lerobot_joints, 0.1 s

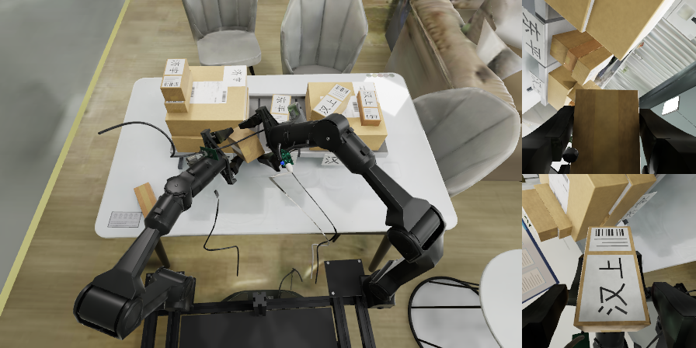R joints 42 94 -106 23 57 78, 294 64 368, 32 74 -59, -48 -41 -77, 83. L joints -19 62 -46 -89 16 -34, 324 115 319, 80 -56 -23, 49 38 79, 60. Camera -136 49 954, 50 0 -87, -1 -100 -1
{"right_j1.pos": 41.9, "right_j2.pos": 94.0, "right_j3.pos": -105.9, "right_j4.pos": 23.4, "right_j5.pos": 56.8, "right_j6.pos": 78.0, "right_grip.pos": 99, "left_j1.pos": -18.8, "left_j2.pos": 62.4, "left_j3.pos": -46.4, "left_j4.pos": -88.9, "left_j5.pos": 16.4, "left_j6.pos": -34.5, "left_grip.pos": 72}

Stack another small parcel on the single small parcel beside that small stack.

{"right_j1.pos": 42.5, "right_j2.pos": 94.4, "right_j3.pos": -105.6, "right_j4.pos": 23.8, "right_j5.pos": 55.7, "right_j6.pos": 78.9, "right_grip.pos": 100, "left_j1.pos": -18.8, "left_j2.pos": 62.4, "left_j3.pos": -46.4, "left_j4.pos": -88.9, "left_j5.pos": 16.4, "left_j6.pos": -34.5, "left_grip.pos": 58}
